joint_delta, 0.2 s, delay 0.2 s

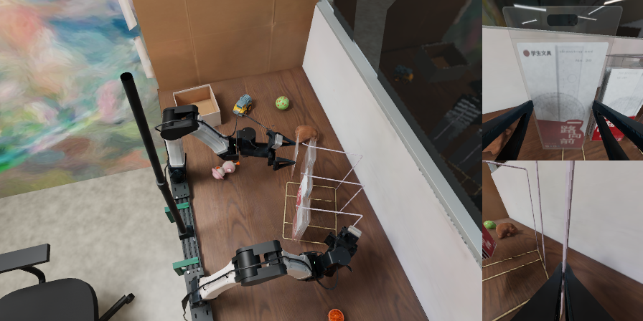R joints -4 126 72 42 -41 -7, 568 -175 148, 78 61 -16, 62 -79 -1, 3. L joints -13 94 37 58 10 -1, 446 129 235, 93 -36 1, -36 -93 0, 82. Camera 101 -458 1240, 13 51 -85, 97 -24 0

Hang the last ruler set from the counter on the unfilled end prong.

R500500500500500500497 L499518502490498505489
